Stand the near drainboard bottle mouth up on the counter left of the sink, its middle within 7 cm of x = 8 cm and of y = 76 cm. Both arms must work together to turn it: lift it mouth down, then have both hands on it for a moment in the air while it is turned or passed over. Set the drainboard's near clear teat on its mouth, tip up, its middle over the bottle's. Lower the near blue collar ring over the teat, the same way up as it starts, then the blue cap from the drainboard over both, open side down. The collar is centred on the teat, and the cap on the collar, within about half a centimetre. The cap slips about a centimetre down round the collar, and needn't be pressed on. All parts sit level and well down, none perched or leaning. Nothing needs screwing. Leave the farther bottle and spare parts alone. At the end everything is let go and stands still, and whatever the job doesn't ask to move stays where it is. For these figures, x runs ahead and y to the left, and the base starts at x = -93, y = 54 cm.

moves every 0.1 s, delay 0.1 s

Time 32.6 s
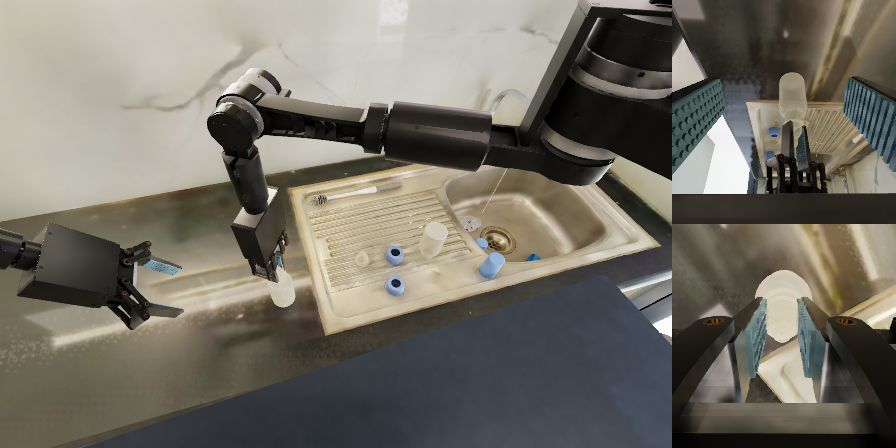C553 R469649330500600500529500596020 L431634312551584518467500595077 E483553

hold
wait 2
R500500500500500500524
R500500500500500500524
R500500500500500500518
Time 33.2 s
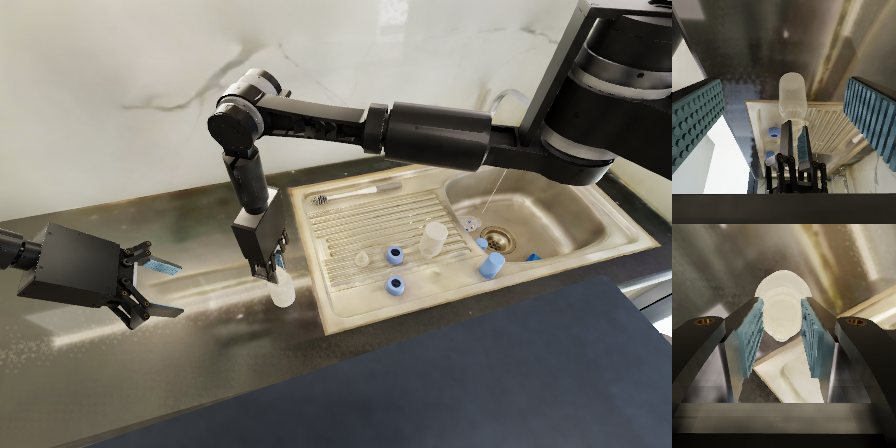C553 R469649330500600500529500596033 L431634312551584518467500595077 E483553

hold
R500494500
R500488500
R504478501
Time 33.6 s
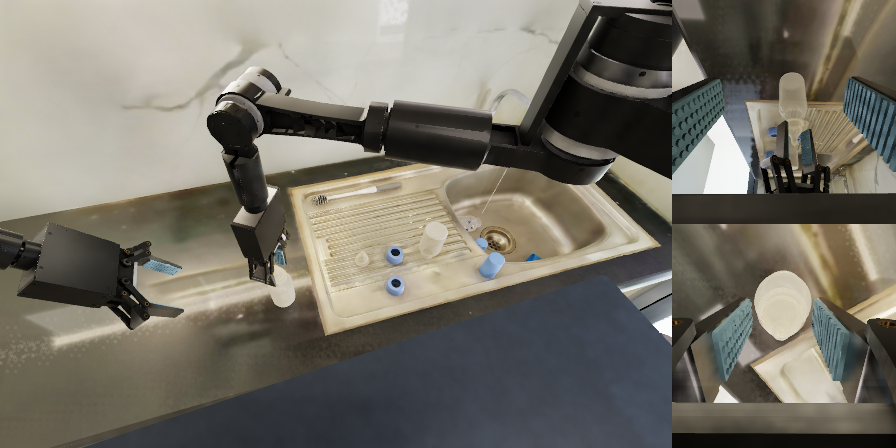C553 R469647330500600500529500596043 L431634312551584518467500595077 E483553

R509471501501502500500
R522475504501505500518
R534481505500507500518
R546498508500511501519
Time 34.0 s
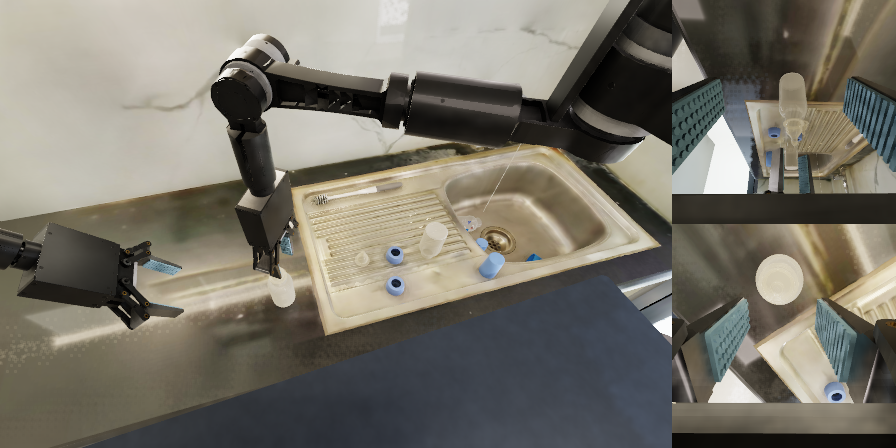C553 R477637330500600500535500594057 L431634312551584518467500595077 E483553

R554513509500514501509
R555525509500515500505
R555532510500516499500
R554534508500516500500
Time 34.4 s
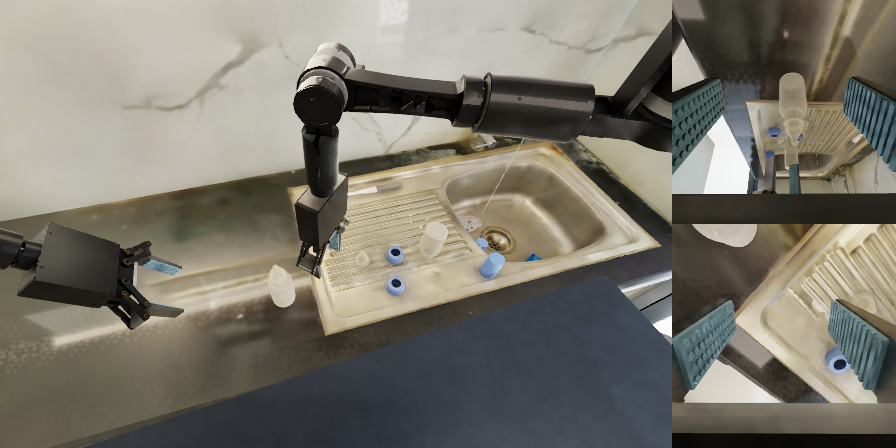C553 R500646334500600501555500584064 L431634312551584518467500595077 E483553

R554534508500516500500
R554534507499515500500
R555535506499514500500
R548531507500512500500
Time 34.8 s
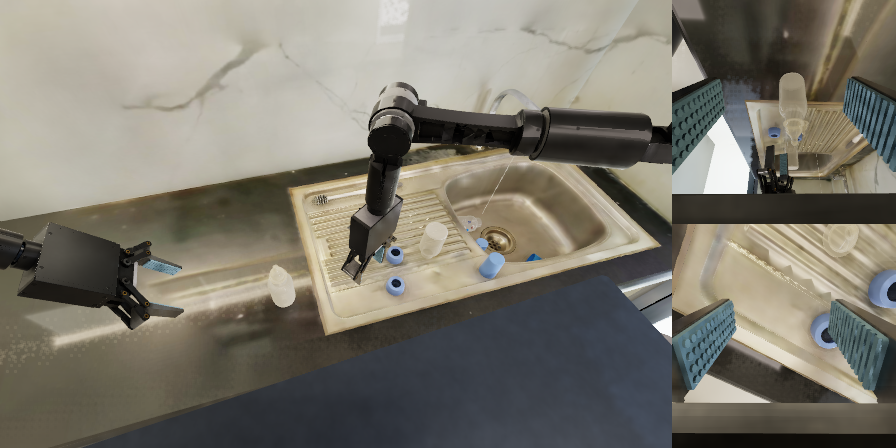C553 R522661337499600500572501569064 L431634312551584518467500595077 E483553

R542527505500509500500
R530518503500505500500
R520512503500503499500
R509506501
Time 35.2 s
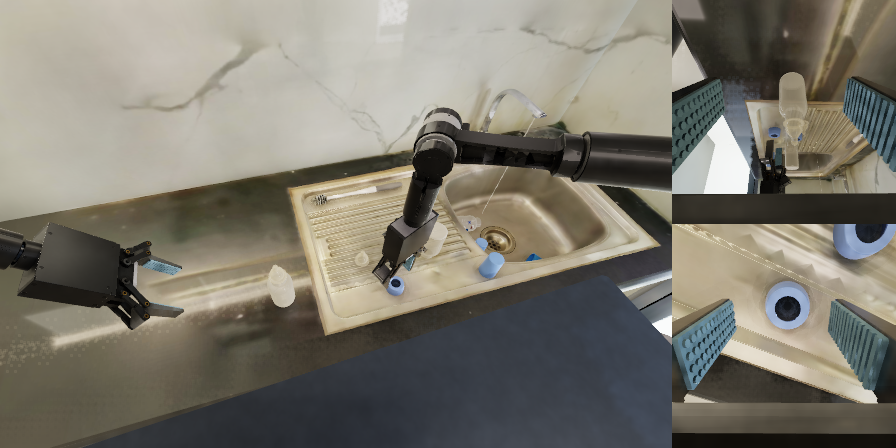C553 R535669339499600501578500562064 L431634312551584518468500595077 E483553

R502501500
hold
hold
R500505500
R499509500
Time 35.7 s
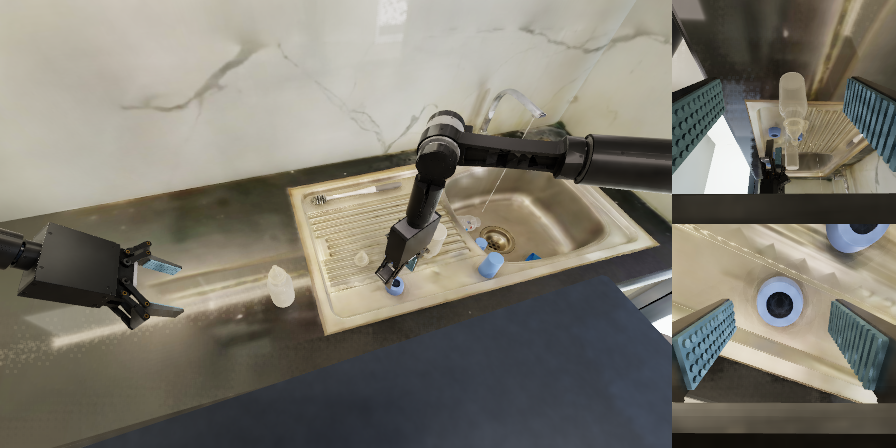C553 R536670339500600501578500562064 L431634312551584518467500595077 E483553

R499515499499500500495
R499520499499500500495
R499519499500500500495
R499517499
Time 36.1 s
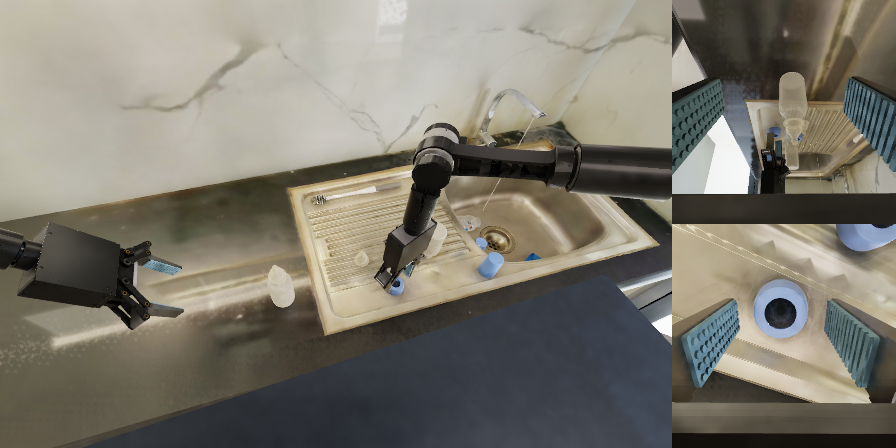C553 R536676339499600500578500562059 L431634312551584518467500595077 E483553

R500511500500500500491
R500506500500500500495
R500503500500500500491
R500501500500500500491
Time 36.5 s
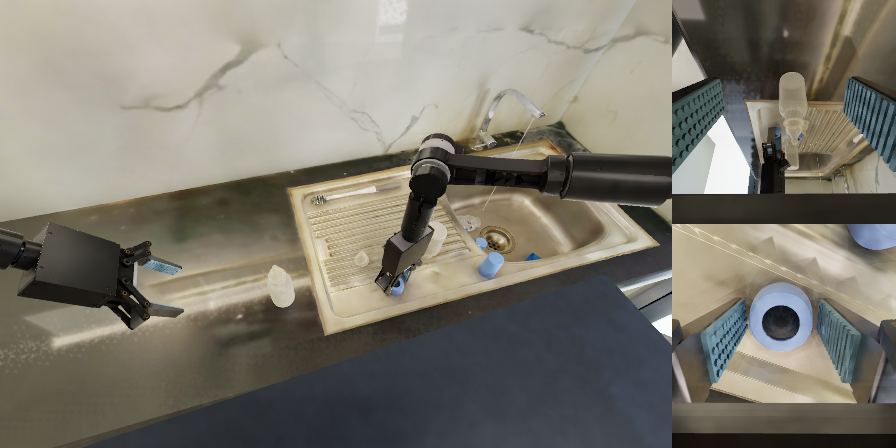C553 R536681339499600500578500562050 L431634312551584518467500595077 E483553

R500500500500500500495
R500500500500500500491
R500500500500500500491
R500500500500500500495
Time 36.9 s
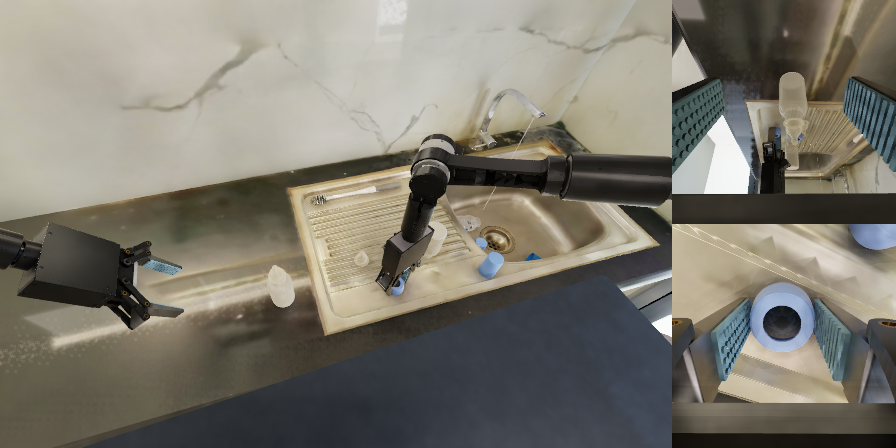C553 R536681339499600500578500562043 L431634312551584518467500595077 E483553

R500494500500500500495
R500488500500500500495
R494477499500498500505
R489468498500496500500
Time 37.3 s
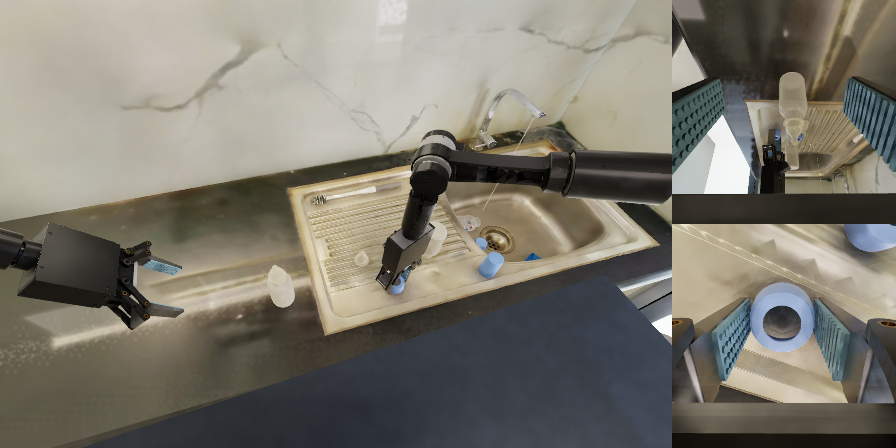C553 R535676339500600500578500563043 L431634312551584518468500595077 E483553

R478461496500492500500
R468458495500488500500
R458458493500484500500
R453460492500482500500
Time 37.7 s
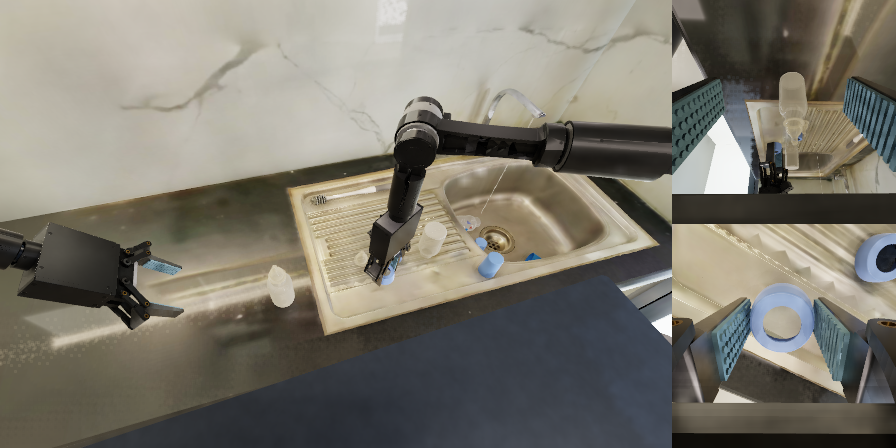C553 R522659336500600500566500575043 L431634312551584518467500595077 E483553

R452461492500482501500
R452460491501482501500
R451462491501483500500
R452464491500484500500
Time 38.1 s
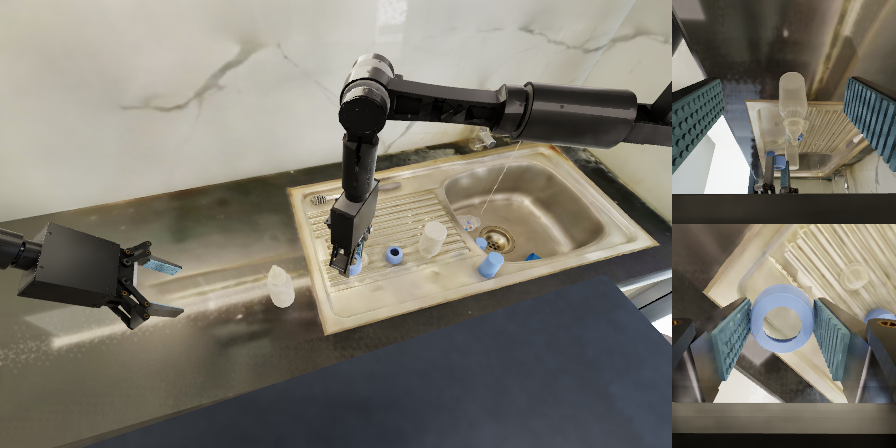C553 R505644333499600500546500589043 L431634312551584518467500595077 E483553

R454475490500488500500
R455485490500491500500
R461495492500494500500
R468503493
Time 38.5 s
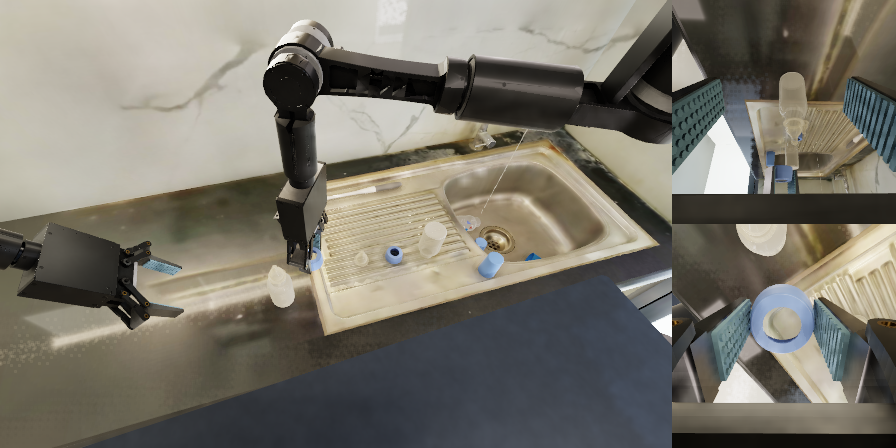C553 R484635329499600500530500596043 L431634312551584518467500595077 E483553

R478505494
R486504495
R494502498
hold
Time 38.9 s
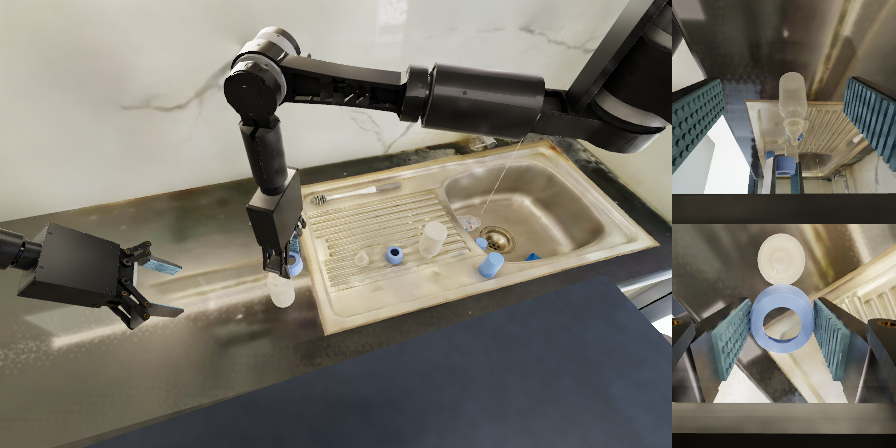C553 R477636327499600500529500596043 L431634312551584518467500595077 E483553

hold
hold
R496501501500500500508
R492502502
R486505504
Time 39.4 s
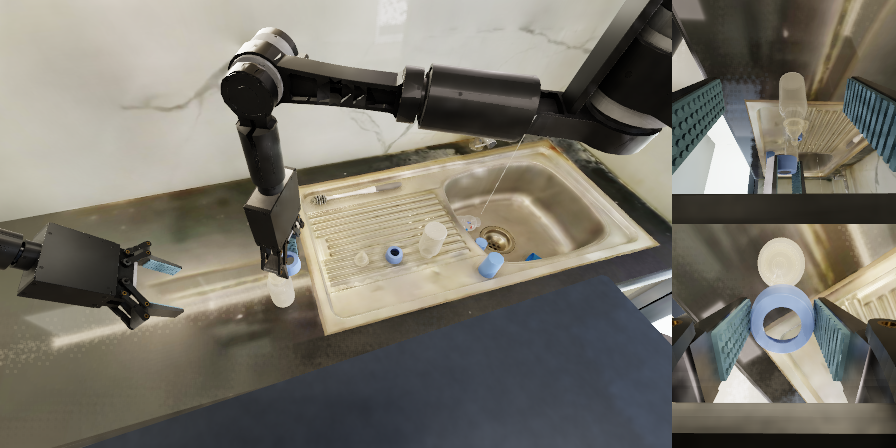C553 R476637328499600500529500596043 L431634312551584518467500595077 E483553

R481507505
R484512504
R488516502
R494519501
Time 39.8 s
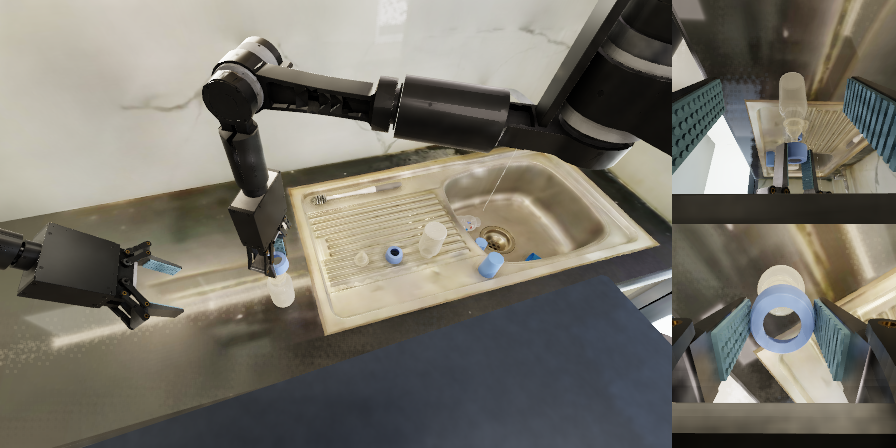C553 R469642330499600500529500596043 L431634312551584518467500595077 E483553

R498520499
R500517499
R500513499
R500511500
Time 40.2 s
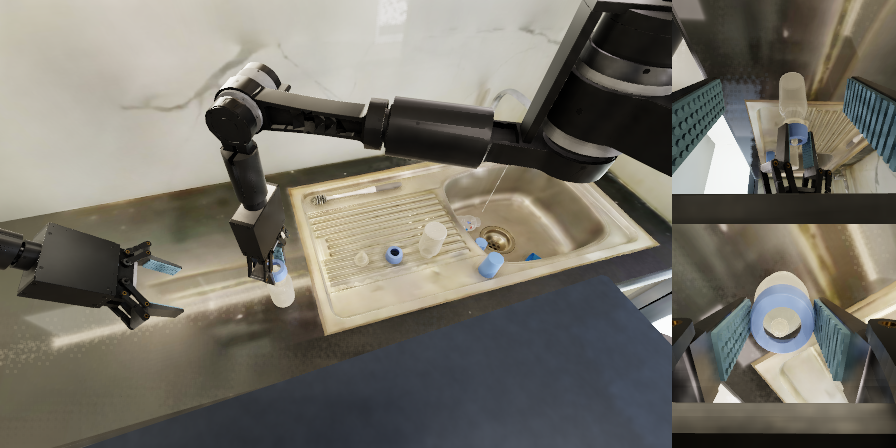C553 R468648330499600500529500596043 L431634312551584518467500595077 E483553

R500510501
R500509500
R500509499
R500506500
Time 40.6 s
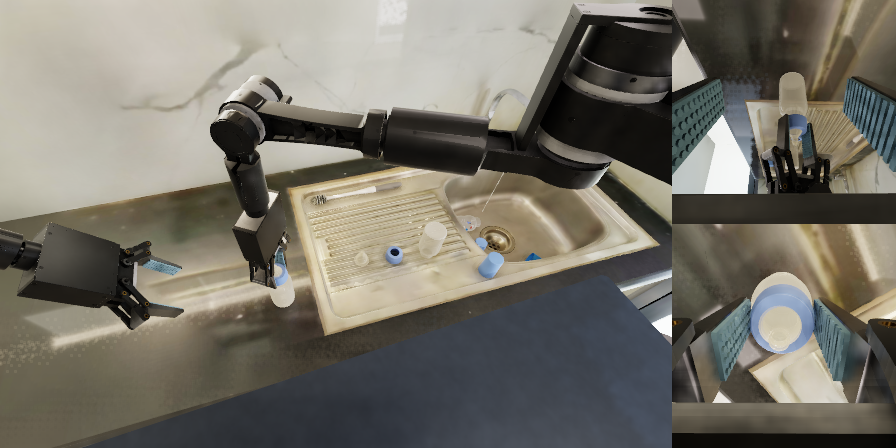C553 R468653330499600500529500596043 L431634312551584518467500595077 E483553

R500504500
hold
hold
hold
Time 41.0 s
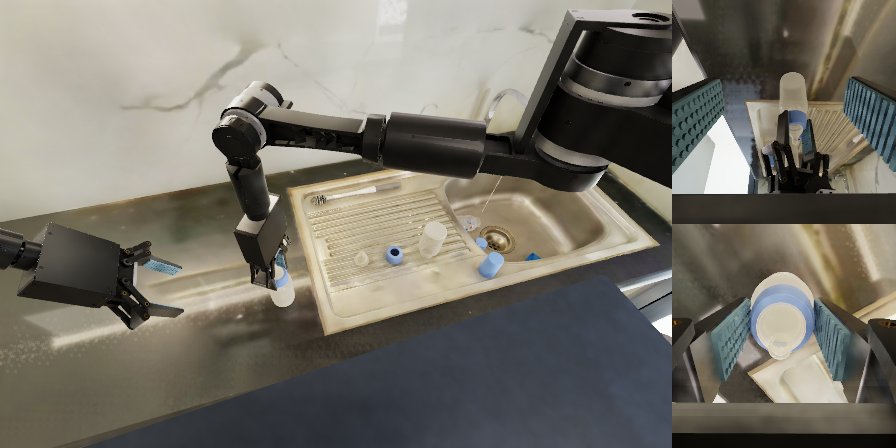C553 R468654330499600500529500596043 L431634312551584518467500595077 E483553

hold
R500499500500500500517
R500499500500500500517
R500500500500500500513
hold
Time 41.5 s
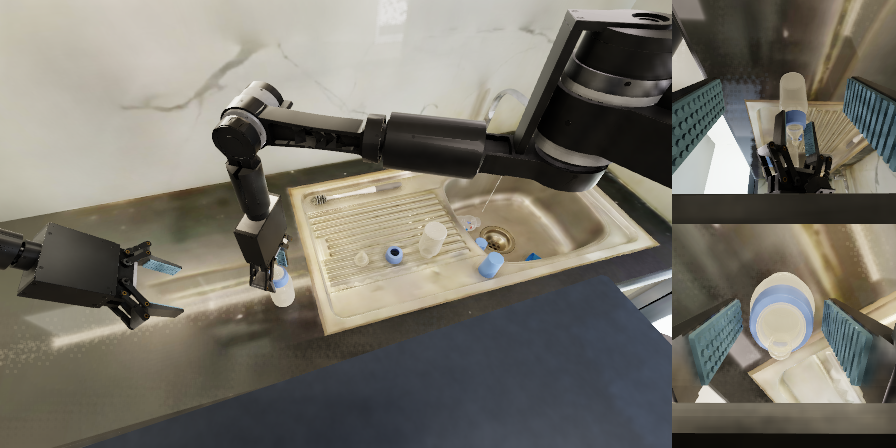C553 R468654330499600500529500596058 L431634312551584518467500595077 E483553

R501494500
R500488500
R500477500
R502467501
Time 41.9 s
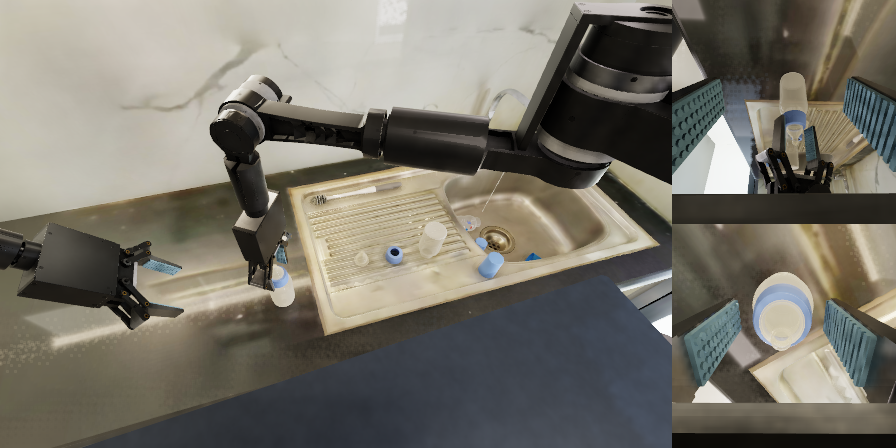C553 R468649330499600500529501596058 L431634312551584518467500595077 E483553

R512465503500503500500
R522468504501507500500
R537480508501510500505
R548491510500512500505
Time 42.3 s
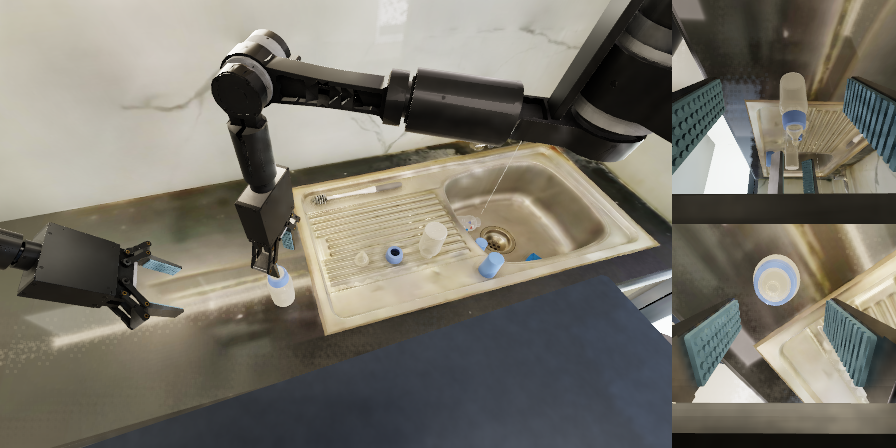C553 R478636331499600500538500593059 L431634312551584518467500595077 E483553

R555501511500513500505
R558506511500512500500
R560508511500512500500
R560509512500512500500
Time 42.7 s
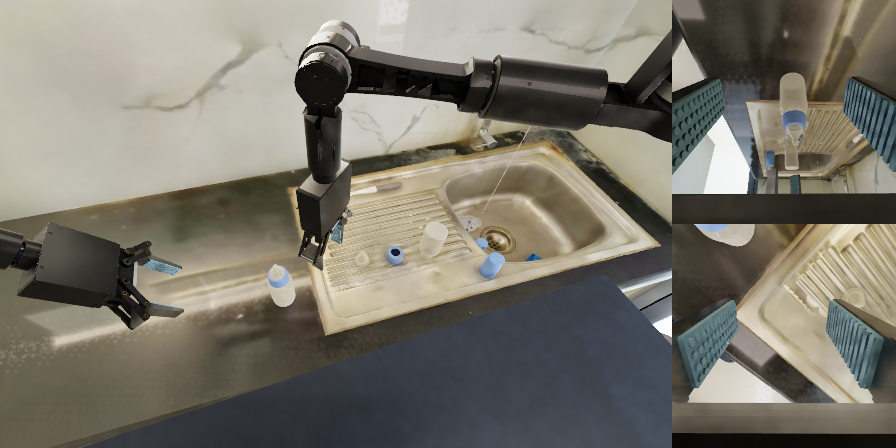C553 R502638335500600500554500584062 L431634312551584518467500595077 E483553

R560510511500511500500
R560510512500512500500
R560510510500512500500
R560510510500512500500
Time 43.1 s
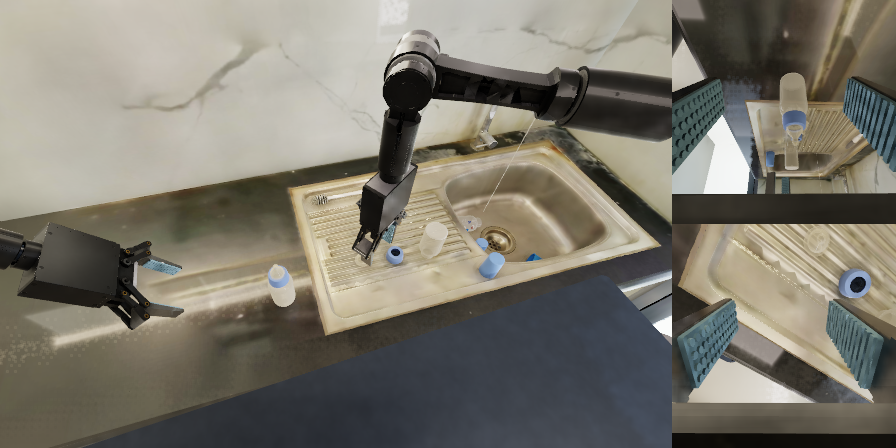C553 R527642340500600500567500574062 L431634312551584518467500595077 E483553

R560510510500513500500
R559510510500512500500
R559509509500512500500
R561509509500513500500
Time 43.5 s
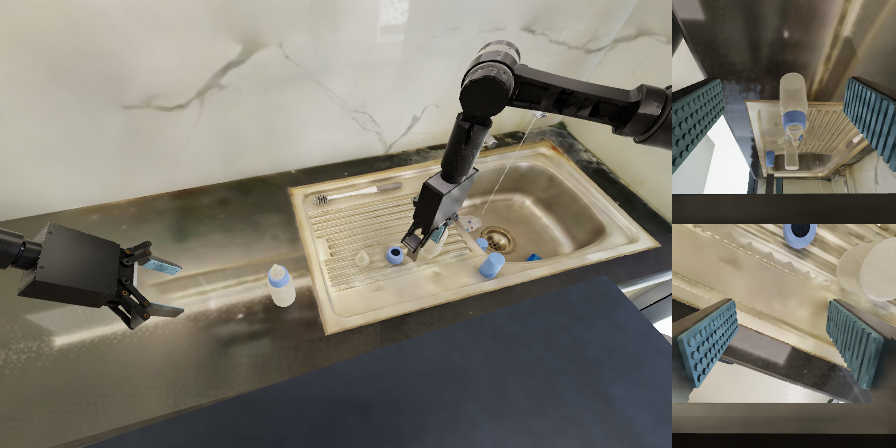C553 R552646344500600501580500560062 L431634312551584518468500595077 E483553

R561510510500512500500
R559510509500512500500
R558514508500512500500
R557518508500512500500
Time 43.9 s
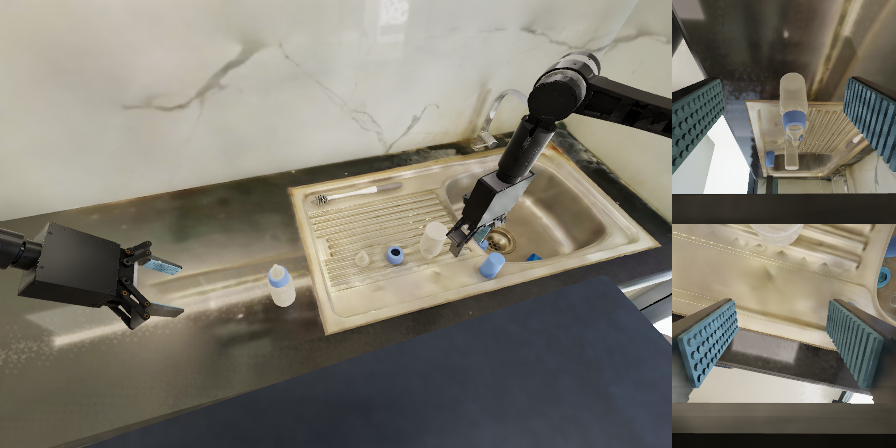C553 R577651348499600501589500546062 L431634312551584518468500595077 E483553

R549519507499512500500
R541520505499510500500
R529516504500507500500
R518511502500504500500
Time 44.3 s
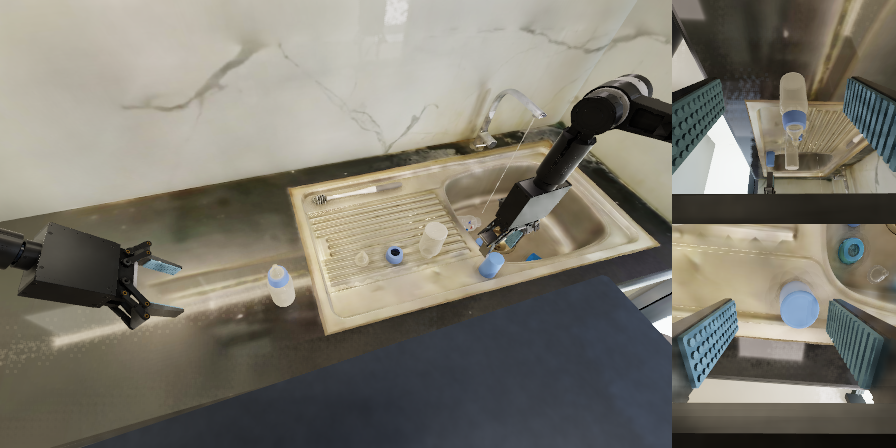C553 R595659352500600501595500532062 L431634312551584518468500595077 E483553

R508505500
hold
hold
hold
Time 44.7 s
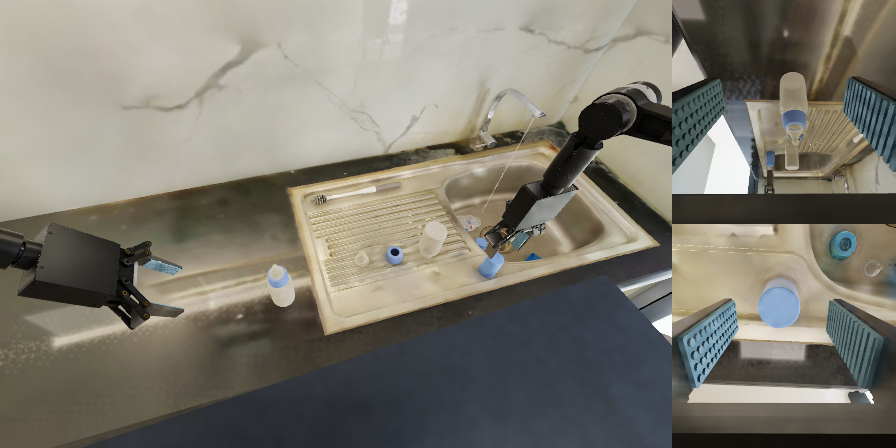C553 R596660352499600500595500532062 L431634312551584518468500595077 E483553

R500505500
R499510500
R499519499500500500495
R499527498500500500495
R499527497500500500495
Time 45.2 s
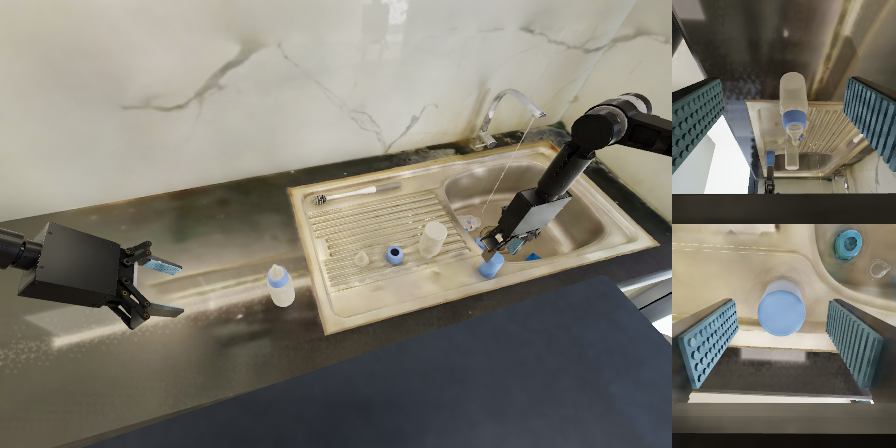C553 R596668352499600501595501532058 L431634312551584518468500595077 E483553

R499524498
R500516498499500499491
R500509499499500499495
R500503500500500500491
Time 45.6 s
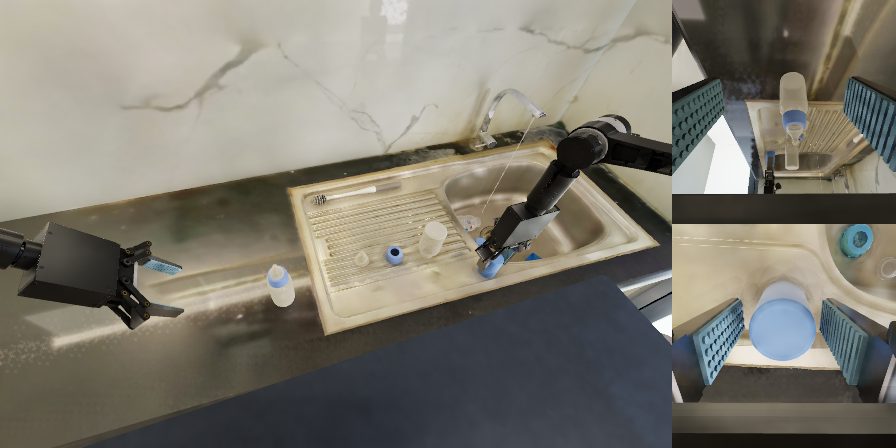C553 R596675351500600500595500532047 L431634312551584518468500595077 E483553

R500500500500500500491
R499500500500500500495
R500500500500500500491
R500500500500500500491
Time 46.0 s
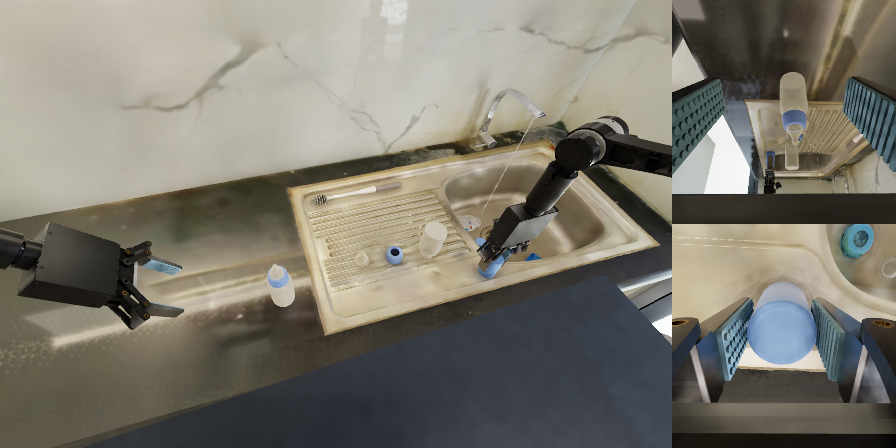C553 R596675351500600500595500531040 L431634312551584518468500595077 E483553

R500500500500500500495
R500500500500500500491
R500500500500500500495
R500494500500500500495
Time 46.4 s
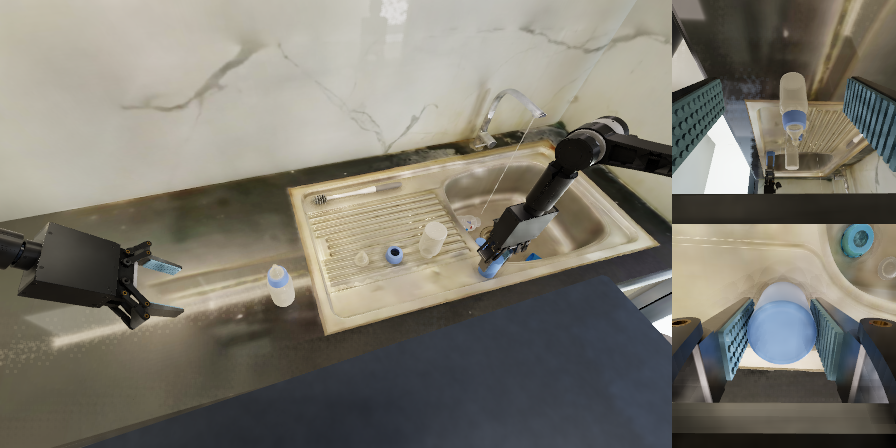C553 R596675351500600500595500531039 L431634312551584518468500595077 E483553

R500488500500500500495
R493479499500499500505
R487473498500497500500
R473470497501493501500
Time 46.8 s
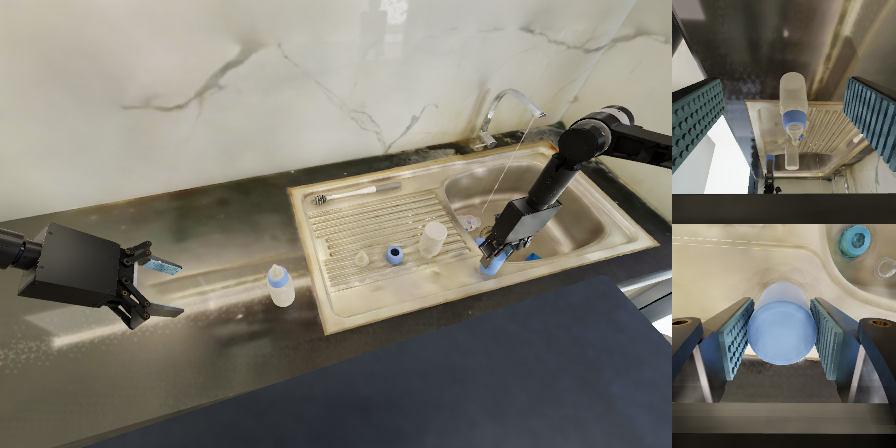C553 R593667350500600500594500534039 L431634312551584518468500595077 E483553

R461471495501490501500
R450475492500487500500
R442478491500485500500
R441479490500484500500
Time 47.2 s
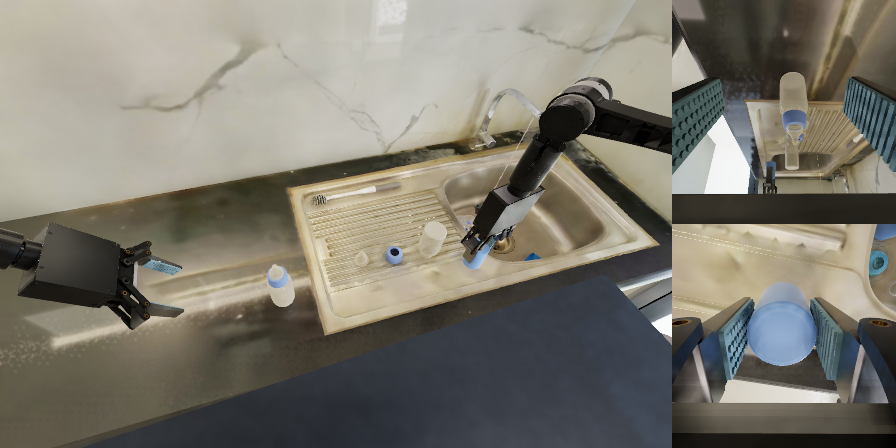C553 R573656347500600500587500550039 L431634312551584518468500595077 E483553

R440479490500484500500
R440479490500484500500
R440479489500485500500
R439480488500485500500
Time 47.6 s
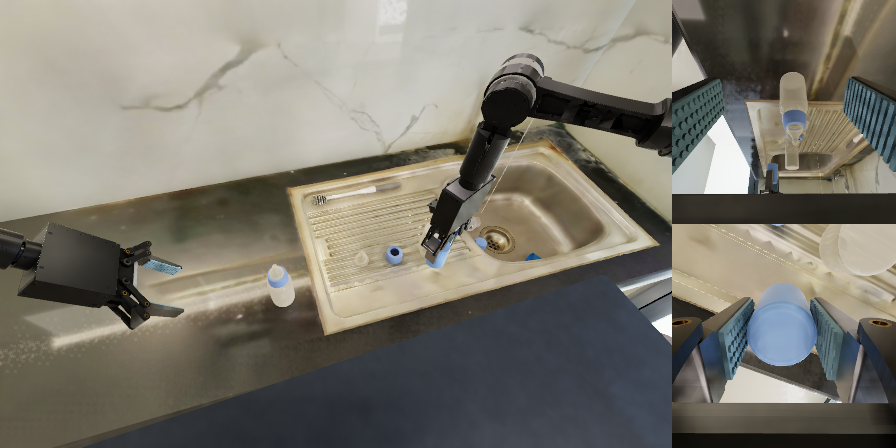C553 R552648343500600500575500566039 L431634312551584518468500595077 E483553

R440480489500484500500
R440479489501484500500
R440479489501484500500
R440479489500484501500
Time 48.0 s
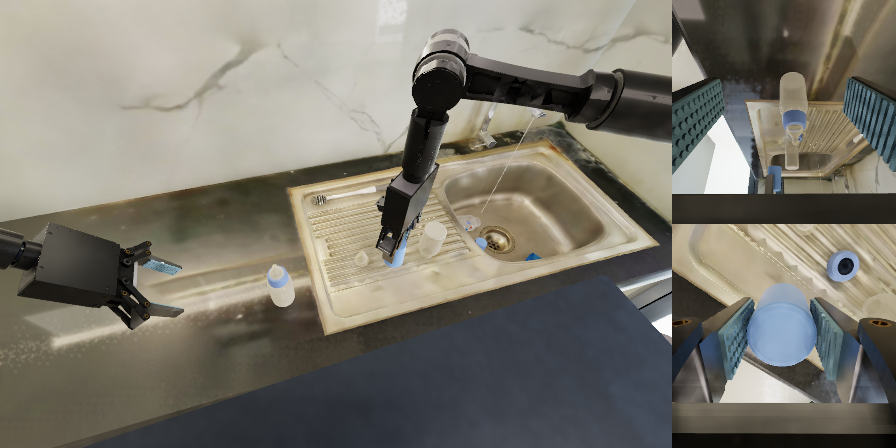C553 R526639338500600500558500581039 L431634312551584518467500595077 E483553

R441480488500485500500
R442481488500486500500
R442482489500486500500
R445489489500489500500
